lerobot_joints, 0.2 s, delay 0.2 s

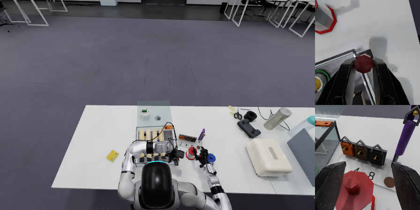R joints 40 -61 -17 -25 64 4 1, 271 -285 128, 95 11 -29, 11 -99 -2, 49. L joints -93 10 -66 3 -58 64 -36, 196 -137 135, -15 -47 -87, -95 31 0, 17. Camera -108 13 1027, 65 -3 -76, -3 -100 2
{"right_j1.pos": 40.1, "right_j2.pos": -61.3, "right_j3.pos": -17.3, "right_j4.pos": -24.5, "right_j5.pos": 64.1, "right_j6.pos": 3.8, "right_j7.pos": 1.4, "right_grip.pos": 58, "left_j1.pos": -93.4, "left_j2.pos": 9.9, "left_j3.pos": -65.8, "left_j4.pos": 3.1, "left_j5.pos": -58.1, "left_j6.pos": 63.9, "left_j7.pos": -36.3, "left_grip.pos": 20}

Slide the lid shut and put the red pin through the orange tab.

{"right_j1.pos": 18.1, "right_j2.pos": -65.2, "right_j3.pos": -3.2, "right_j4.pos": -19.0, "right_j5.pos": 65.5, "right_j6.pos": 10.7, "right_j7.pos": 3.5, "right_grip.pos": 59, "left_j1.pos": -89.6, "left_j2.pos": 24.7, "left_j3.pos": -60.9, "left_j4.pos": -12.4, "left_j5.pos": -64.6, "left_j6.pos": 71.0, "left_j7.pos": -32.5, "left_grip.pos": 0}
